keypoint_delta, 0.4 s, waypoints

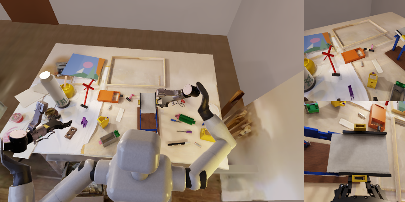R 70 969 666, -66 72 20, -7 -32 95, 28. L -448 885 485, 34 58 74, 90 3 -43, 71. Camera 1152, 2 82 57, 100 -3 0

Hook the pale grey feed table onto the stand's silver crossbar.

R499505522500497480502517461
